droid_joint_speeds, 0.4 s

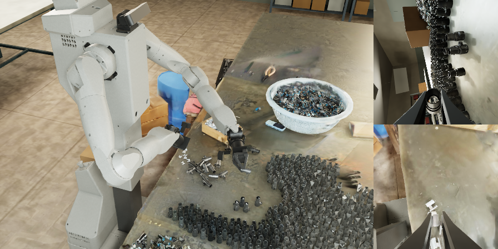R joints -47 -40 97 117 -50 -37 -8, 321 93 50, 13 62 -77, 98 -21 0, 14. L joints 40 32 -67 -76 -50 -22 -6, 657 -52 113, 41 -88 -24, -3 25 -97, 19. Camera 899 -1446 1310, -29 77 -56, 94 35 0

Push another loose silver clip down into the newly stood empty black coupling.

[-0.15, 0.03, 0.02, -0.21, 0.64, 0.27, 0.91, 0.88, 0.00, 0.00, 0.00, 0.00, 0.00, 0.00, 0.00, 0.83]
